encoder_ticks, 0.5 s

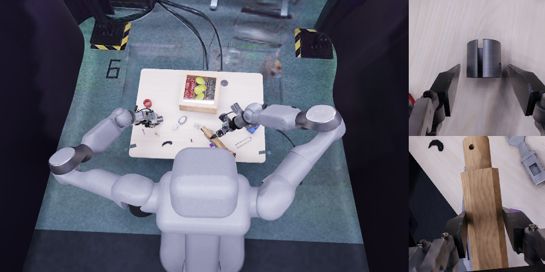R joints 42 50 -112 99 114 -26 -23, 364 -39 102, -18 62 -76, 61 -54 -58, 40. L joints 6 -22 56 -88 -24 4 33, 484 299 23, 34 -43 -84, -94 -23 -26, 51. Camera -40 0 1374, 30 1 -95, 4 -100 0
2526,2619,769,3174,3340,1754,1785,40,2114,1796,2689,1046,1770,2096,2425,51

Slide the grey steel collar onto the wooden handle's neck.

2526,2619,769,3174,3340,1754,1785,0,2115,1793,2690,1051,1771,2094,2423,48
